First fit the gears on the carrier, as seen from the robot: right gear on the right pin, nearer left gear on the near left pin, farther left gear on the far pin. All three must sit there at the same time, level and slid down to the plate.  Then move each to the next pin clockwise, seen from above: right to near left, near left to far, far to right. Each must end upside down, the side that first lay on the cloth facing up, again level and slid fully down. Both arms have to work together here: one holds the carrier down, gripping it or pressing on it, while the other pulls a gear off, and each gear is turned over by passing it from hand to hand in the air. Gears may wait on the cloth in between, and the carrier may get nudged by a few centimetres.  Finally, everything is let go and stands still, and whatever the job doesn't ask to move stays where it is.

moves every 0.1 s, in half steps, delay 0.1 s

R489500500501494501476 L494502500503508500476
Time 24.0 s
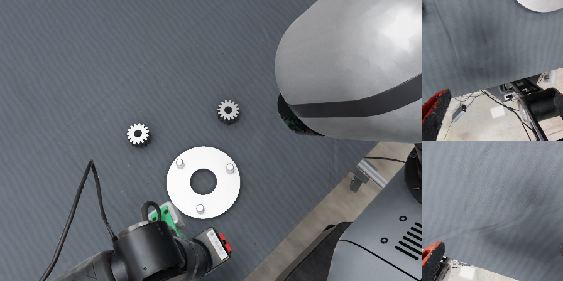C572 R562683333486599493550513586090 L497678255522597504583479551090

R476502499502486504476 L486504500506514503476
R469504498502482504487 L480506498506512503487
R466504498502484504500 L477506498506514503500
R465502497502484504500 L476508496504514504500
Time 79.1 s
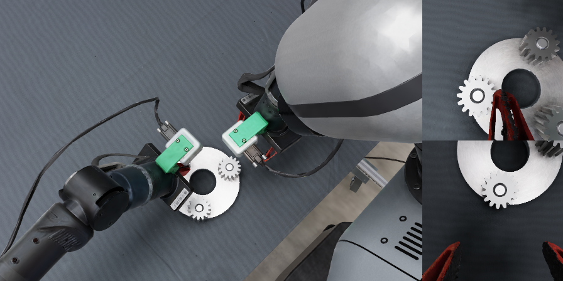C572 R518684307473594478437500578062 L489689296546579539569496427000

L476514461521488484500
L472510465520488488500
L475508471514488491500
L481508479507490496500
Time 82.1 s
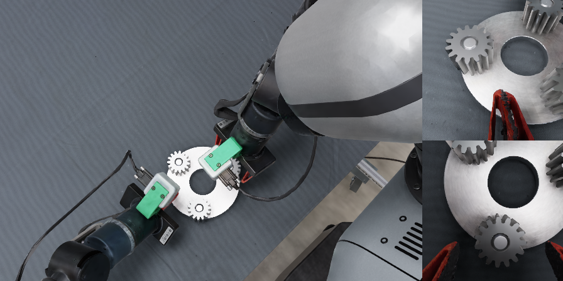C572 R509693300473594478437500578066 L483699289550564558575501434000

R497508494 L504506501
R497508494 L504506501
R496508496 L504508501
R497508497 L503510500
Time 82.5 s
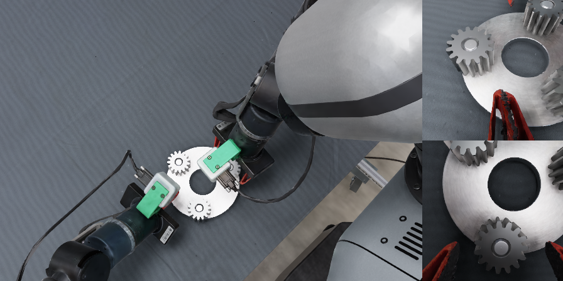C572 R508694300473594478437500578066 L484699289550564558575501434000

R498508496 L504512498
R497508494 L503512497
R497508494 L504514496
R497508494 L504516496
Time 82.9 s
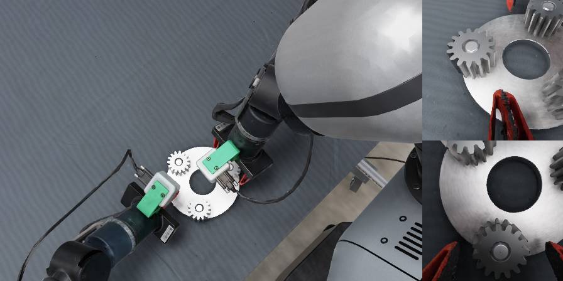C572 R508695300473594478437500578066 L484699289551563559575501434000

R497508494 L503516494
R497506494499500499462 L503516494
R498504496499500499462 L503516494
R498502496500500500477 L501516493
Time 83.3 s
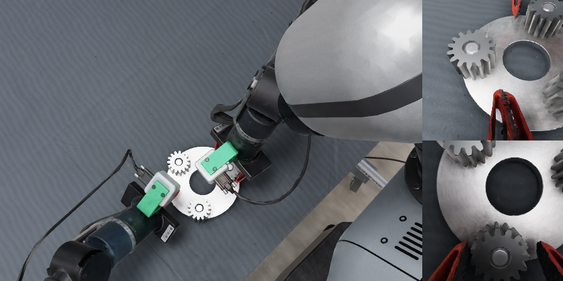C572 R507696299473594478437500578052 L484699290551563559575502434000

R499502499501502501487 L501516493
R499502499500500500487 L501516493
R497502497500500500487 L501516493
L501516493
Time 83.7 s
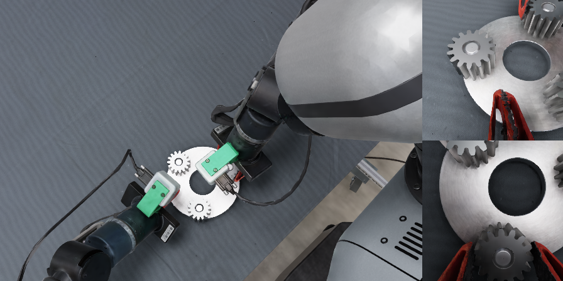C572 R507696299474594478437500578042 L484699290551562559575502434000

L501516493
L501516493
L501516493
L501516493
L501516493
L501516493
L501516493
L501516493
L501516493
R499490499 L501516493
R499478499 L501516493
R500470497 L501516493
R497464500 L501516493
R497462500 L501516493
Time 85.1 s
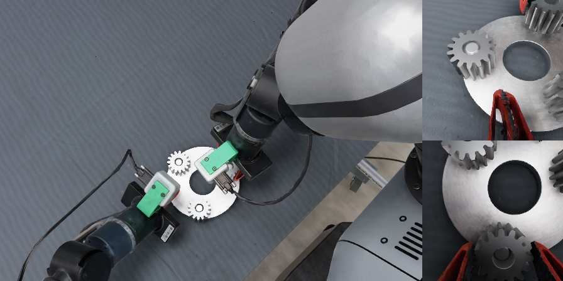C572 R508694299474594478438501579042 L484699290551562559575501434000

R499464499 L501516493
R496456499502498504490 L500488492
R496450499500498506490 L497458489
R493454502499498521490 L496442493497502494500
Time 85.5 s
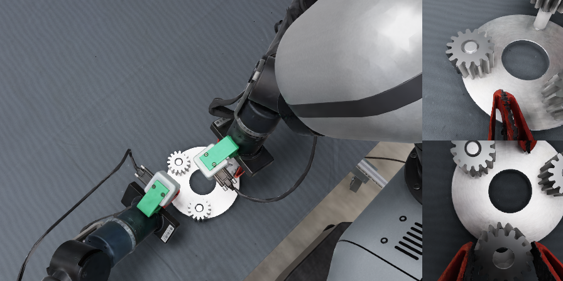C572 R507687299473594478438501579042 L484698289551564558575500434000

R490462502498498534490 L490440504498502490500
R496470504495500534490 L492454509494504478500
R500476506497502533490 L495460514494504469500
R497474506498502534490 L489470517491502466540
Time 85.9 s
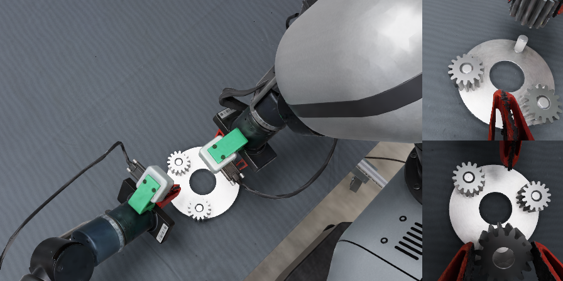C572 R504679299453585477439488579042 L485688288561558554572487432000

R499474501495500534490 L496468518491504463540
R496472502495498534490 L498468523491504463540
R496474504495500534490 L499468524492506465535
R496474504497502535490 L501468523492506465522
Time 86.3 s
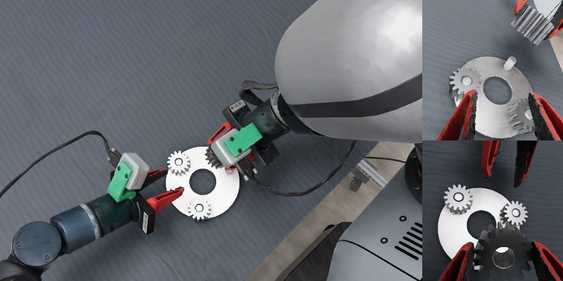C572 R502674300434571475444475579042 L484682290576544548564464432051

R499474504497500535490 L502468521491506463508
R499472501495500534490 L502468521491506463500
R499472504497500533490 L502468521492506465500
R497472503498500534490 L503468523492506465500
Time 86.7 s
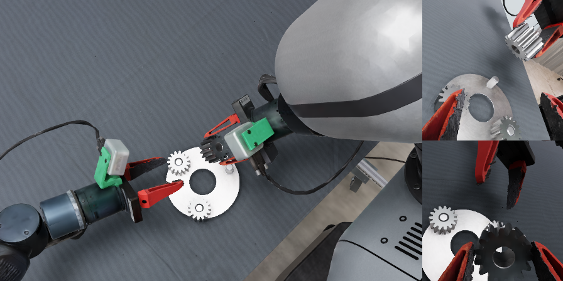C572 R500670300419554475452465580042 L483676292586528544551446433066

R497472503497500535490 L505468521492506462500
R496474504495500534490 L505468521492506462500
R494476506495502534490 L505470521492506462500
R494474506498502534490 L506472517492508462500
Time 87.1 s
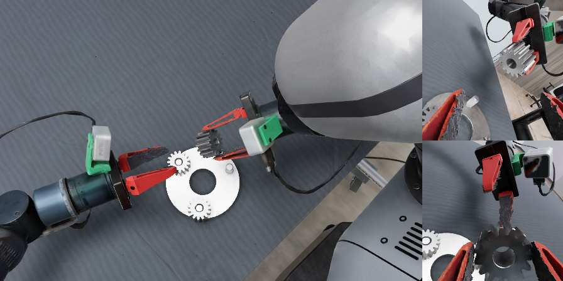C572 R498663301407528474464454581042 L483668296592504539530430436066

R496474504498500534490 L508472518491508463500
R496472502497500535490 L508470518489506462500
R494474503498500534490 L508470518491506461500
R493476502499500533490 L509472514491506463500
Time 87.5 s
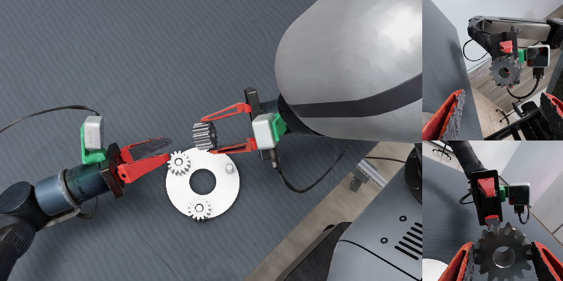C572 R497658302403503475477449583042 L482661298592482536508420440066

R492474500501500531490 L510472515492506465500
R484462496500500517490 L520458511495504479500
R476448494 L528446508498502493500
R483450495 L518458501
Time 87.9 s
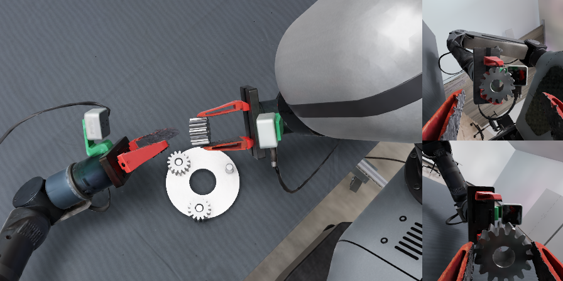C572 R494654303404490476485446583042 L485655301588467535491417445066

R494468494497498506490 L499480499
R501486496 L496496502
R500488497 L497496503
R500488497 L497496503
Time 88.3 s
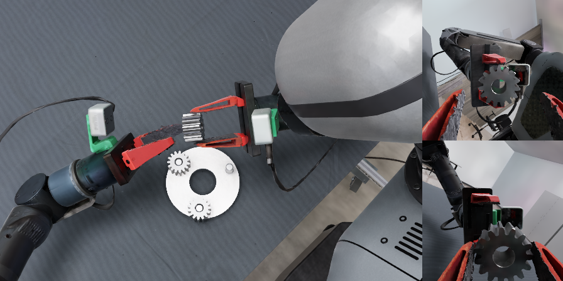C572 R493651303404488475485446583042 L487652301588467534491418444066

R500488497 L499496501
R500490497
R500492500
R500494500
hold
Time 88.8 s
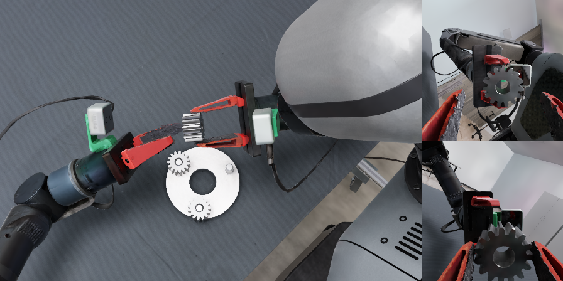C572 R493649302404487475486446583042 L486651301588467535491418444066

hold
hold
L511498503
L521494504
L528492502
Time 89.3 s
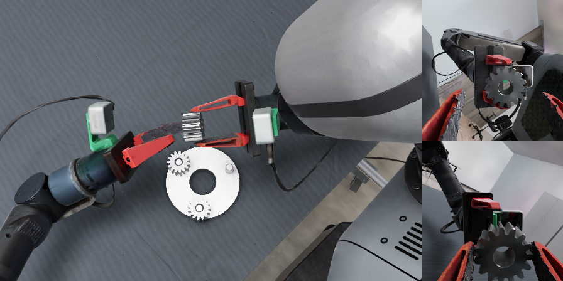C572 R493649302404487475486446583042 L487651301588467535491417445066

L530492501
L531494499
L531496499
L520500497501502499462
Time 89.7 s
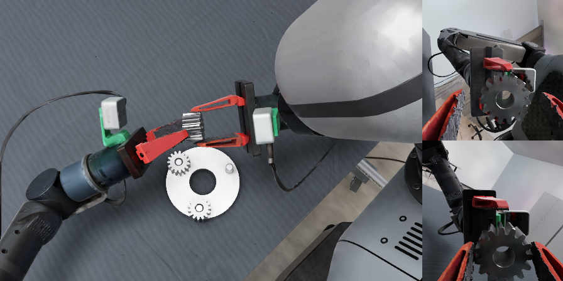C572 R493649302404487475486446583042 L492649302588467535491417445066

L510502496501502499462
L506502497501502501477
L506502497501502501487
L506502497503500500487
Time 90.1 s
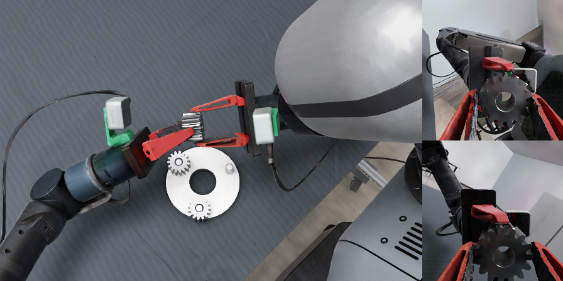C572 R493649302404487475486446583042 L493649302588467535491417445042

L504502498501500501487
L504502498
L504500498
R500502500500500500521 L504500498
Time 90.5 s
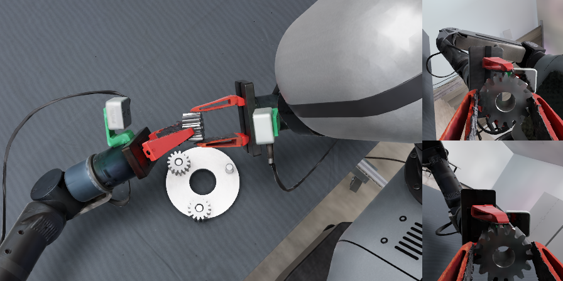C572 R493649302404487475486446583042 L493649302587467535491417445042

R500502500500500500521 L504502498
R500504500500500500514
R500506500 L499492501
R500506500 L497492503
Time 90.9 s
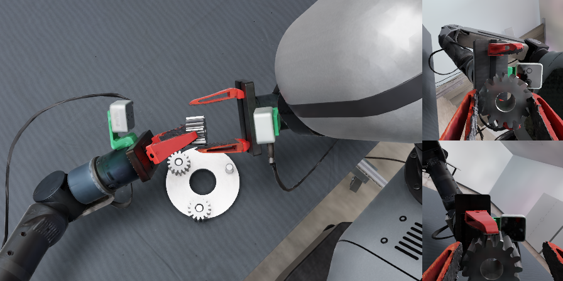C572 R493648302404486475486446583062 L495651302588468535492417445042

R500504500 L497494503
L499496501
hold
hold
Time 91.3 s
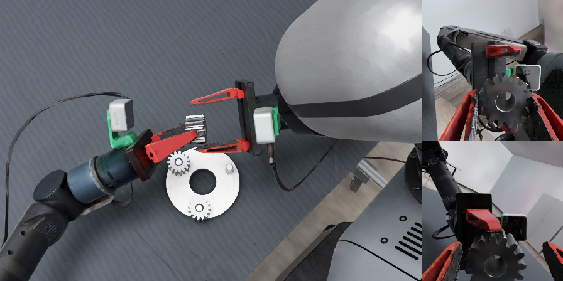C572 R493648302404486475486446583062 L494650302588467535491417445042

R507502501 L487500499
R516500501 L476502499
R520500502 L474510495500500506490
R523502502 L479516491499500513490
R520510499500500492500 L485522483499502521490
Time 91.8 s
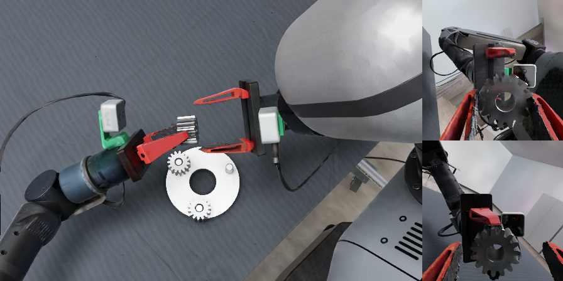C572 R495648302404486475486446583062 L491651301589469534492418444042

R515516495497500486500 L485524481501500525490
R510518496495500485500 L487522479499500527490
R508518494497500486500 L488522478499500527490
R508518494495500487500 L485522478501500525490
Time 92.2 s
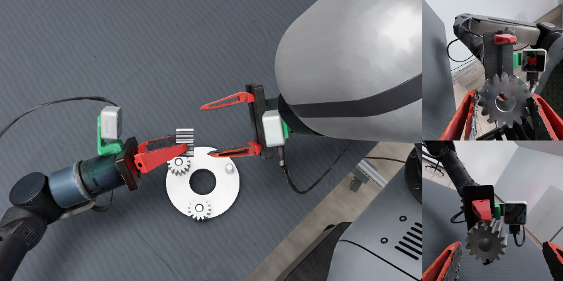C572 R497651301403494475482449584062 L490655298593484532505418443042

R508518494495500487500 L485522478501500525490
R507520496497500486460 L487522479499500527490
R507518493495500487460 L487520479499500527490
R507518493495500487460 L487520479502500527490
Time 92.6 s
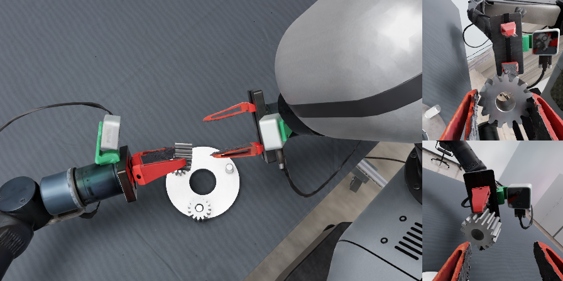C572 R498654300403501475477452585047 L489659294595498530516420443042

R507518493495500485472 L487522479502500527490
R508518494497500486487 L487522479501500525490
R507514493495500487500 L487522479501498525490
R505516491495500487500 L487522479499498527490
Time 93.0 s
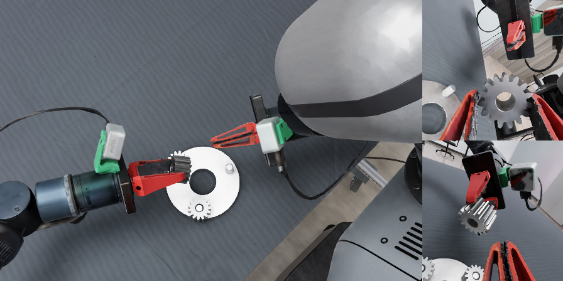C572 R499659299404510475473457586000 L488663290595514528529425441042

R507516490495498487500 L485520478499500527490
R507516490495498487500 L484520479502500527490
R507516493495500487500 L485520481502498527490
R505516491495500487500 L485520481501498525490
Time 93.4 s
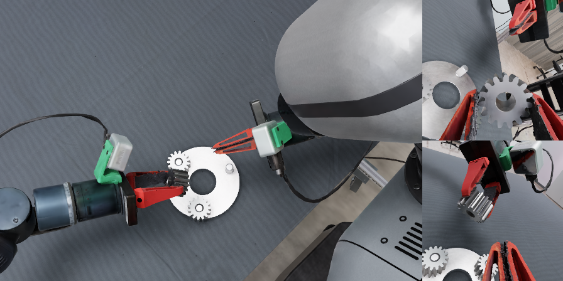C572 R501663298405519474469462587000 L486668286591531527541431440042

R505516491495500487500 L485520481502500524490
R505516491497500489500 L485522481503500525490
R505514491498500487500 L488520480502498527490
R507516490497498486500 L488520480501498525490
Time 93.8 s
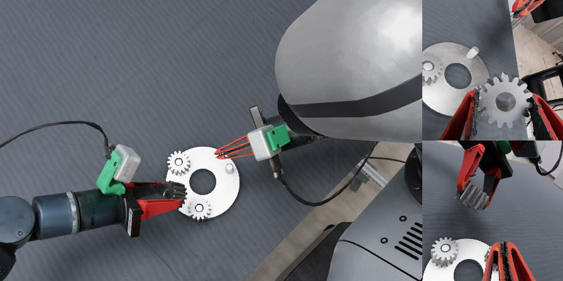C572 R502667297408528474466468588000 L485673281584548526553441439042

R505514489495498487500 L485518481503500525490
R504516493495500487500 L484520482503498525490
R504514493497500489500 L487520482503498525490
R506514494497500489500 L488520480503500525490
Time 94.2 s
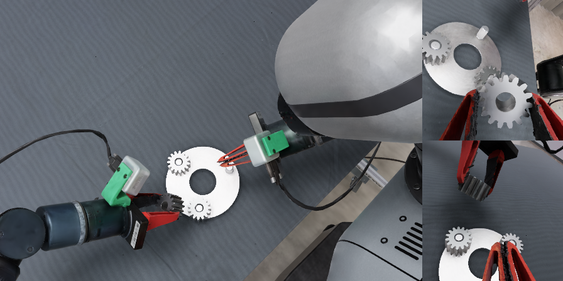C572 R503671295411536473462475589000 L483677277574562525562452438042

R504514493495500487500 L488518480503500525490
R504514493497500486500 L488518480502498524490
R504514493498498487500 L490520479502500524490
R504514493497498489500 L491522478502500524490
